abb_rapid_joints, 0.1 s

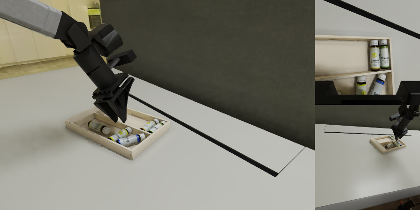R joints 2 142 114 -34 12 -17, 547 -26 69, 46 -19 -87, 20 -93 31, 35. Camera 308 -485 349, 57 70 -43, 77 -64 -1
MoveAbsJ [2.4,142.3,113.9,-33.9,12.4,-16.7], vmax, fine, tool0;
g_MoveTo 34.9;

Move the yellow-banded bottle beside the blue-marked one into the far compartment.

MoveAbsJ [2.4,147.8,114.3,-31.1,12.5,-16.7], vmax, fine, tool0;
g_MoveTo 35.3;
